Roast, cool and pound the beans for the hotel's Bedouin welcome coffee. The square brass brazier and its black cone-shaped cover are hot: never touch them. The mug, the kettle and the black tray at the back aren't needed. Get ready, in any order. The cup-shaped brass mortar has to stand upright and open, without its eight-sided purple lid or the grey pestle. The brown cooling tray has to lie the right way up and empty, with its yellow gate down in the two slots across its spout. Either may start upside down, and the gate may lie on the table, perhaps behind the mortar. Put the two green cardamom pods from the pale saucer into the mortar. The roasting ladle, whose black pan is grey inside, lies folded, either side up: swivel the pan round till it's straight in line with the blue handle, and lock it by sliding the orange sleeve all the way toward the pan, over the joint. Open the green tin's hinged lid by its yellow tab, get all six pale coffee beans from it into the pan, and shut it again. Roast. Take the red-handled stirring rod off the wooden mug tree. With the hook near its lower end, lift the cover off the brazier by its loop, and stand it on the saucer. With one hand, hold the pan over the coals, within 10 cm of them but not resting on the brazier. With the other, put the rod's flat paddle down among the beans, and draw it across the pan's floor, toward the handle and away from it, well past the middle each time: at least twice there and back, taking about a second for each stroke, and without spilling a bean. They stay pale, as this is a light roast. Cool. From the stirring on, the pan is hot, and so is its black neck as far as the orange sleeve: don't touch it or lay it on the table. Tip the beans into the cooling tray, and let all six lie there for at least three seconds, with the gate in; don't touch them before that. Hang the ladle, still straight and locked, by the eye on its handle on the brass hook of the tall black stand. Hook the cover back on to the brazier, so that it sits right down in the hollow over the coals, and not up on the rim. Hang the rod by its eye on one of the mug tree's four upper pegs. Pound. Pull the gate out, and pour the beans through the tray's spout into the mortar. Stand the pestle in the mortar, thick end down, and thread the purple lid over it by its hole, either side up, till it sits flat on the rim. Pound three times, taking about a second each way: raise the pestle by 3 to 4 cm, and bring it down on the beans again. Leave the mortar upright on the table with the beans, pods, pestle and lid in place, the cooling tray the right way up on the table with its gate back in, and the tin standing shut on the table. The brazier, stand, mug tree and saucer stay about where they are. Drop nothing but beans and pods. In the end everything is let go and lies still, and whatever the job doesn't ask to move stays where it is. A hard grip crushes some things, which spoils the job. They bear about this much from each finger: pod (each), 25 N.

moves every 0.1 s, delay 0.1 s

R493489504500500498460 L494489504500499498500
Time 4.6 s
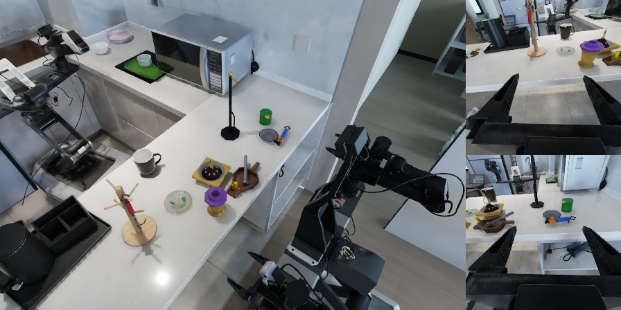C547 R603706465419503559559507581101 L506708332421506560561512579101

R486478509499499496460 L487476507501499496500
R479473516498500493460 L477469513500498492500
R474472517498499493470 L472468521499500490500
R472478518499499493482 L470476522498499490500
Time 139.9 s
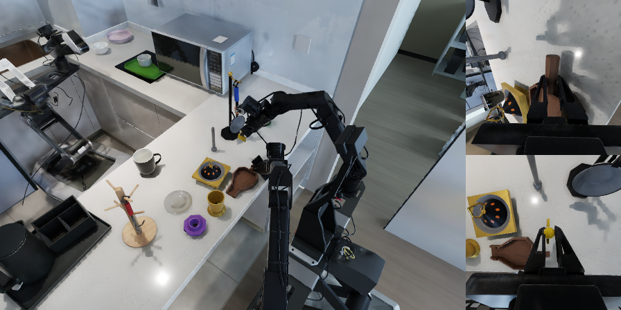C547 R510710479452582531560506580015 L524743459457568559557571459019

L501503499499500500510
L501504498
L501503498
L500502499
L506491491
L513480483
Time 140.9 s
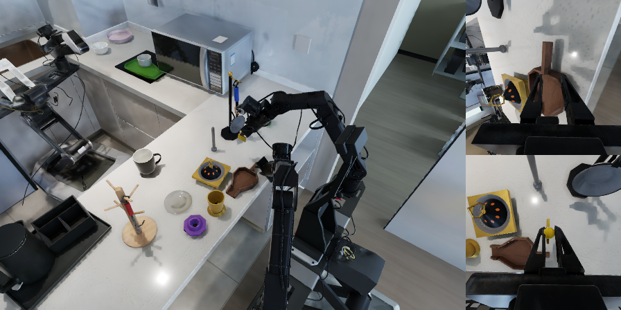C547 R510710479452582531560506580015 L529734448460570559561568460029

L501470470507499490500
L495474467508498489500
L491477468508498488500
L486481467508498487500
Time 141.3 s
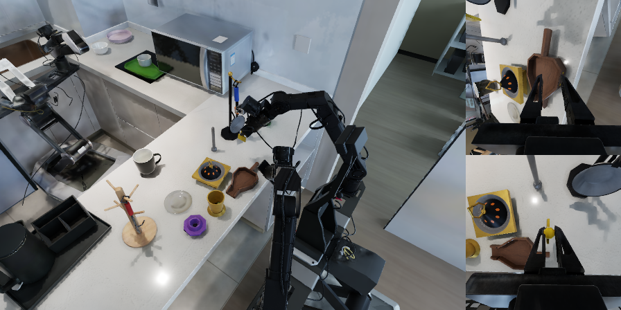C547 R510710479452582531560506580015 L530727437471570565571561466029

L483482468509498487500
R498505488 L482484467509498487500
R496509476501500499490 L481485467509497486500
R495515467 L480486468509497486500
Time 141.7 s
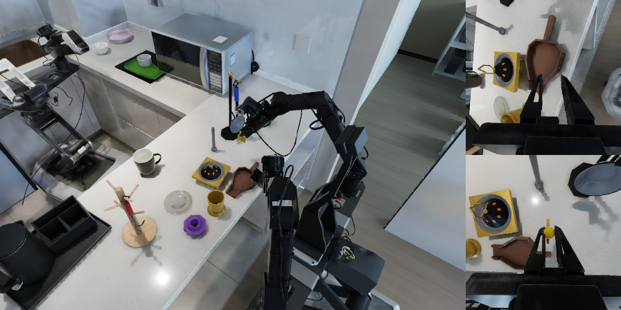C547 R509711475452582531560505580015 L525723425483567572583549473029

R495517467 L479487468509497487500
R496519469500499498490 L478489469508497487500
R496518469 L478490468508497486500
R495516468501499498490 L477491469509497486500
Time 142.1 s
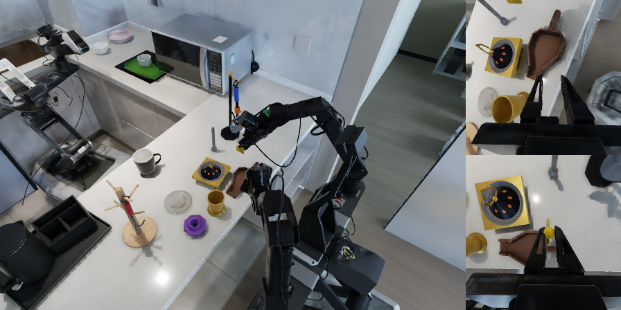C547 R507717463452582531560505580015 L518720414495562578592534479029

R496516469 L477492469509496487500
R495516468 L476493469508496487500
R495514469 L476494470508497487500
R495515469501499499490 L474496471508496486500
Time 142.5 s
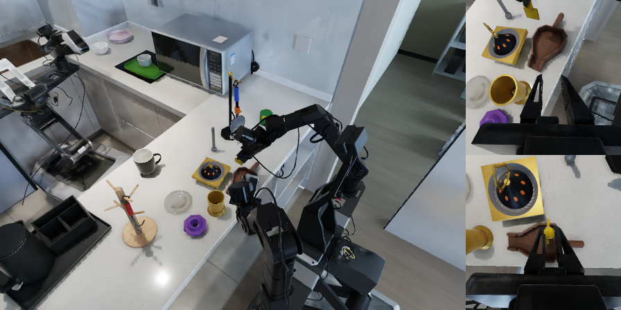C547 R506723451453583531559503580015 L510717402505552585597517484029

R495514469 L473500472507496486500
R495514468501500499490 L471504474507496487500
R495514469 L470506477506496487500
R497510480 L480508485503497491500
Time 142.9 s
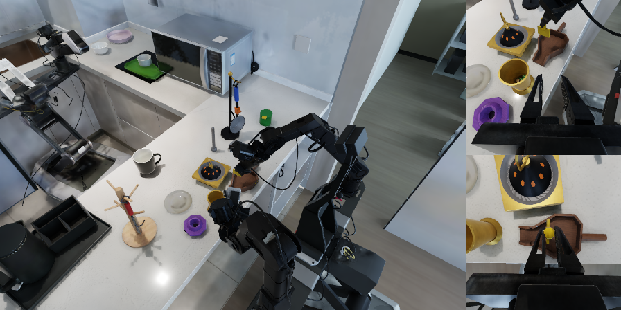C547 R504728439454583532559502580015 L501717393511541590599500488029

R497508484 L481512492501497494500
R497507485501500500490 L482513496502499494500
R496507484 L481514496502498494500
R499507487 L486512497501498496500
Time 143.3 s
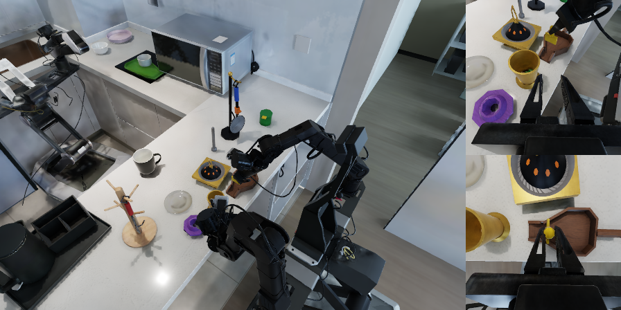C547 R502730433454582532559501581015 L494720391512537592599493490029

R500504495 L490510498500499497500
L491508499500500497500
L491507499501500497500
L491506500
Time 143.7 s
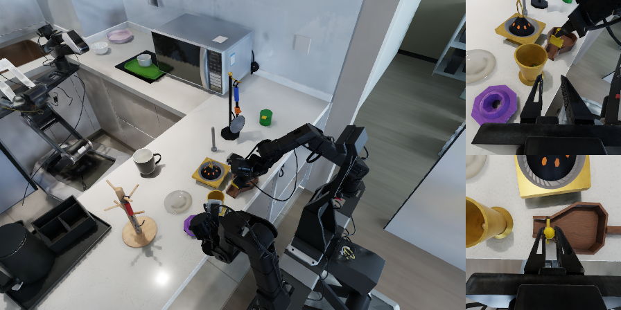C547 R503732431454583532558500581015 L491723390513536592599490490029

L492507500501499498500
L493506500
L493506499500499498500
L495504499
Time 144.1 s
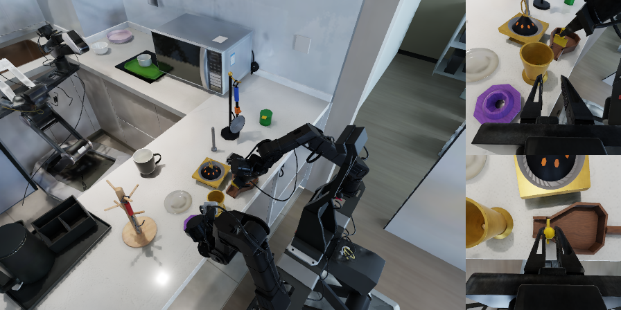C547 R503732431454583533558500581015 L489725390513535593599488491029

L497502500
hold
hold
hold
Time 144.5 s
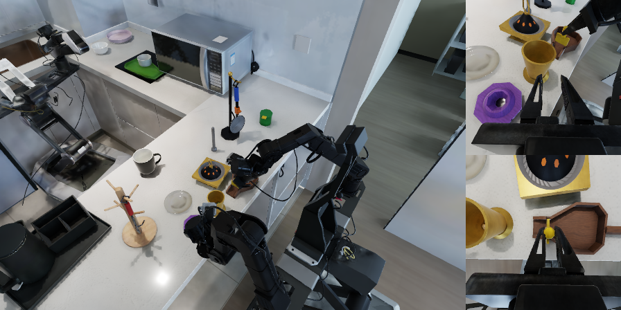C547 R503732431454583533558500581015 L488725390513535593599487491029

hold
R499501502501501500490
R498503504501502500490
R497504504
R499505503
R500503502
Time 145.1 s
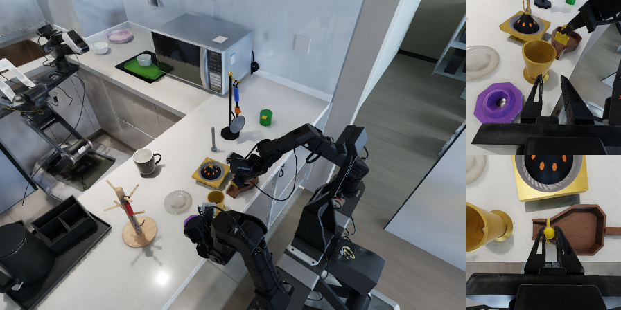C547 R502732432454582534560500580015 L488725390513535593599487491029

hold
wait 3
R500503499
R500505498
R500506497
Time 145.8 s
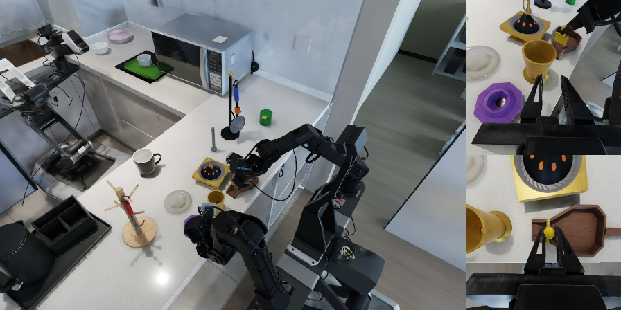C547 R502732432454582534560500580015 L488725390513535593599487491029

R501507497500499499490
R501508498
R501509499
R501508499
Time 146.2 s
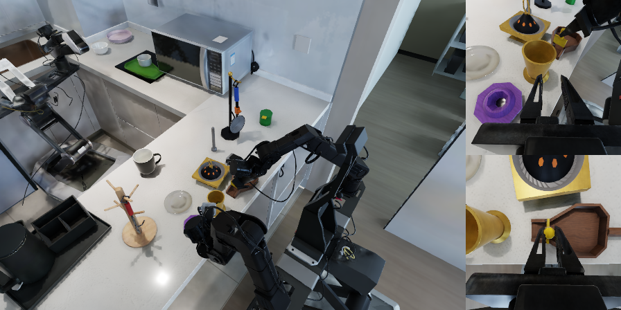C547 R502735432454582534560500580015 L488725390513535593599487491029

R501508499
R501509499
R501508500
R501508500
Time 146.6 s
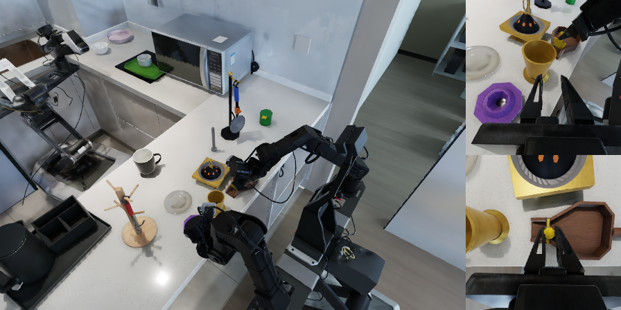C547 R502737432454582534560500580015 L488725390513535593599487491029

R500508499
R500507499
R501508499
R501508499
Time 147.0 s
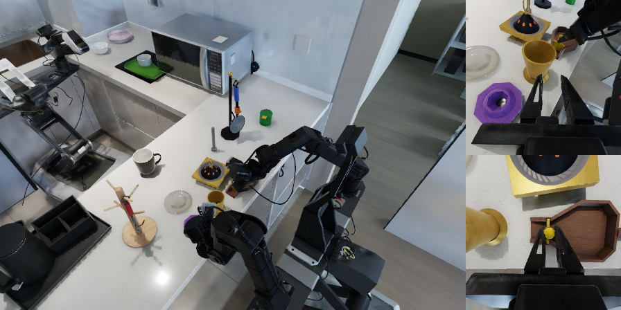C547 R502739432454582534560500580015 L488725390513535593599487491029

R501507499
R501505499
R501505499
R501505499
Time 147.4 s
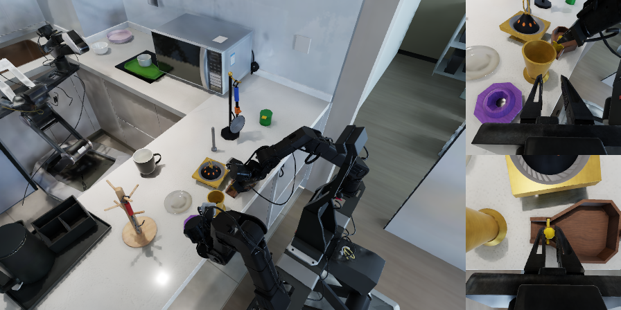C547 R502740432454582534560501580015 L488725390513535593599487491029

R501505499
R501505500
R501505500
R500500500500500500490
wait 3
R500501500500500500522 L492506493500499501540
